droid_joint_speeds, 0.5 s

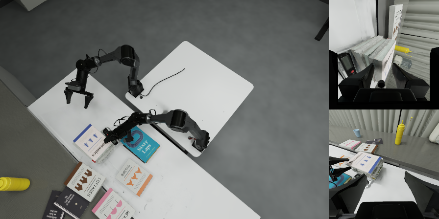R joints -41 78 -57 65 62 -94, 347 -363 245, 78 38 -50, 44 -90 0, 99. L joints -64 115 -79 -86 -40 -33, 368 -109 152, 87 -29 -39, 41 1 91, 46. Camera 338 294 1181, -29 -26 -92, -66 75 0

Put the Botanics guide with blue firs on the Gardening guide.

[0.00, 0.00, 0.00, 0.00, 0.00, 0.00, 0.00, 0.00, 0.00, 0.00, 0.00, 0.00, 0.00, 0.54]
